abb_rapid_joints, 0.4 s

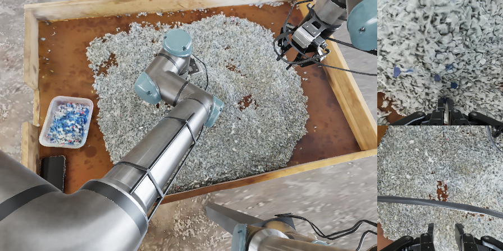R joints 67 -83 93 -100 -90 38, 548 -389 250, 0 0 -100, 87 48 0, 34. L joints 47 -52 86 -124 -90 -143, 594 -59 17, 0 1 -100, -98 -18 0, 8. Camera 252 19 730, 28 -14 -95, -20 -98 9
T_ROB_R: MoveAbsJ [67.3,-82.8,93.2,-100.3,-89.9,38.4], vmax, fine, tool0;
T_ROB_R: g_MoveTo 34.5;
T_ROB_L: MoveAbsJ [47.2,-52.4,86.2,-123.6,-90.0,-143.0], vmax, fine, tool0;
T_ROB_L: g_MoveTo 7.6;

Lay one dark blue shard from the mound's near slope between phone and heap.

T_ROB_R: g_MoveTo 34.3;
T_ROB_L: MoveAbsJ [47.3,-52.8,86.1,-123.4,-90.0,-143.0], vmax, fine, tool0;
T_ROB_L: g_MoveTo 0.2;
